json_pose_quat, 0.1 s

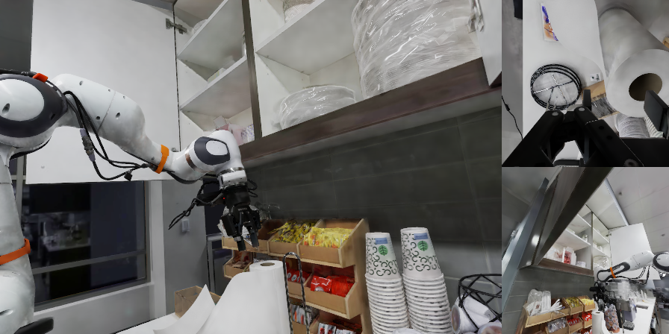R 508 -75 340, 3 -21 -98, 99 14 0, 56. Camera 15 -633 447, 68 72 15, 73 -68 -9
{"arm": {"position": [0.508, -0.075, 0.340], "rotation": [0.079, 0.651, 0.752, -0.070], "gripper": 0.056}}

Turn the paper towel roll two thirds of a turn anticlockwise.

{"arm": {"position": [0.510, -0.077, 0.342], "rotation": [0.079, 0.652, 0.751, -0.071]}}
